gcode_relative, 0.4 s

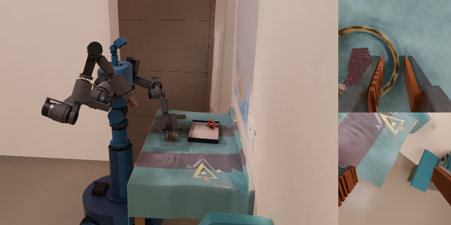R 217 -487 382, 57 0 -82, 48 -81 33, 68. L 332 -72 18, 12 -23 -97, -87 -49 1, 17. Camera 517 -1776 818, -10 93 -34, 99 10 0

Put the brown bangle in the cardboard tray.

T2 G91 G1 X0.1 Y0.2 Z-3.2 A0.0 B0.1 C0.2 S16.0
